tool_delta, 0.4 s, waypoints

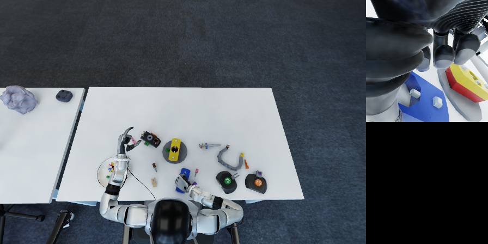R 26 1099 211, 8 97 25, -96 1 29, 53, tips -36 62 134, -35 129 131, -32 75 77, -47 78 73, -57 81 60. L -218 843 376, 85 -2 53, -46 -52 72, 64, tips 8 60 136, 5 139 130, 14 81 76, 29 84 75, 42 84 66. Camera 1121, 2 88 48, 100 -2 0

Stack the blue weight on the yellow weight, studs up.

R500501501500499500454 L500500500500500500504t500500500i500500500
